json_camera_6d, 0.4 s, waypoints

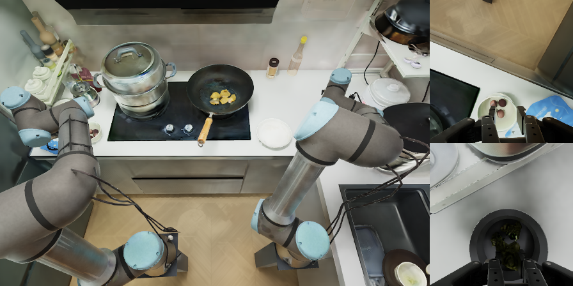R 563 -118 1196, 22 47 86, -45 83 -34, 25. L -627 -49 1036, -1 30 95, -92 36 -12, 34. Camera 1067, 0 -50 -87
{"right": {"position": [0.563, -0.118, 1.196], "rotation": [0.864, 0.314, -0.393, -0.454, 0.825, -0.337], "gripper": 0.025}, "left": {"position": [-0.627, -0.049, 1.036], "rotation": [0.383, 0.881, -0.277, -0.924, 0.363, -0.123], "gripper": 0.034}}

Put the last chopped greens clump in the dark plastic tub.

{"right": {"position": [0.568, -0.115, 1.198], "rotation": [0.863, 0.311, -0.399, -0.453, 0.826, -0.336], "gripper": 0.025}, "left": {"position": [-0.627, -0.049, 1.036], "rotation": [0.383, 0.881, -0.277, -0.924, 0.363, -0.123], "gripper": 0.034}}
